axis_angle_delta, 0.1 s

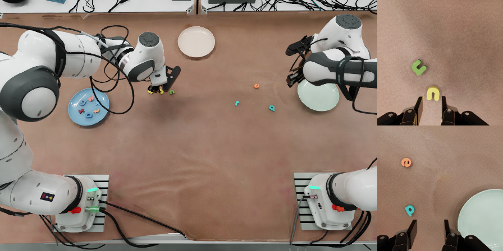R 442 -404 155, 0 1 -100, 41 -91 -1, 44. L 485 195 47, -1 1 -100, -87 50 2, 31. Camera -36 52 1027, 32 1 -95, -1 -100 -1

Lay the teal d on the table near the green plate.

right position: 0.0 0.0 0.0; gripper: 4.4
left position: -1.0 4.8 6.1; rotation: -0.23 0.33 0.92 16.1; gripper: 2.2
